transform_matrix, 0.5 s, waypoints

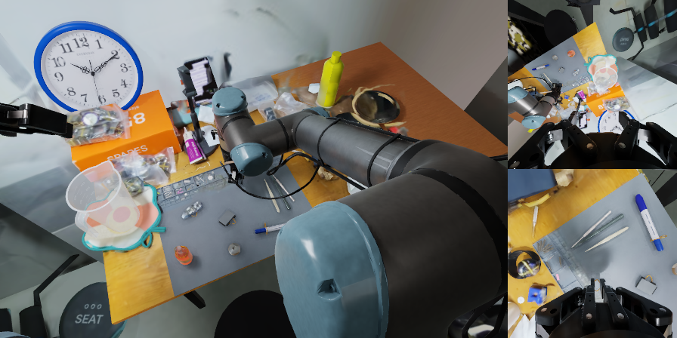R 543 79 35, 0 0 -100, -99 14 0, 15. L 377 355 432, 49 -2 -87, 2 100 -1, 88. Camera 85 -1 769, 56 4 -83, 4 -100 -2
right matrix: -0.137 -0.991 -0.004 0.543 -0.991 0.137 -0.003 0.079 0.003 0.004 -1.000 0.035; gripper: 0.015
left matrix: -0.869 0.020 0.495 0.377 0.011 1.000 -0.021 0.355 -0.495 -0.012 -0.869 0.432; gripper: 0.088

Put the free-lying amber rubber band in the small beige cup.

right matrix: -0.132 -0.991 0.000 0.574 -0.991 0.132 -0.002 0.085 0.002 0.000 -1.000 0.076; gripper: 0.005
